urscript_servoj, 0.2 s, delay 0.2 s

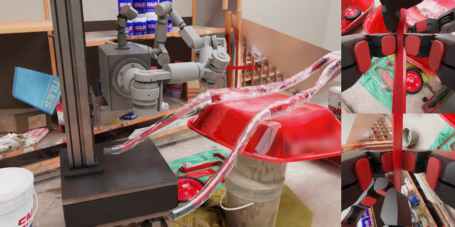R joints -3 103 31 -59 -123 -54 -76, 720 229 800, 50 72 -47, -29 -38 -88, 1. L joints -165 -87 107 -103 -47 125 -17, 661 235 815, 52 -41 -75, -62 -78 0, 2. Torso joints 178. Base. Head 0 38. Camera -198 -1491 1218, 30 89 -34, 95 -32 0
servoj([-0.0473, 1.8054, 0.5382, -1.0334, -2.1515, -0.9498, -1.3196]) # right
rq_move(251) # right
servoj([-2.8845, -1.5165, 1.8717, -1.7908, -0.8224, 2.1785, -0.3024]) # left
rq_move(250) # left
set_torso([0.178])
set_base([0.000, 0.000, 0.0000])
set_head([0.0001, 0.6638])

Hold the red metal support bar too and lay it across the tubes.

rq_move(255) # right
rq_move(255) # left
set_base([-0.005, -0.018, -0.0404])
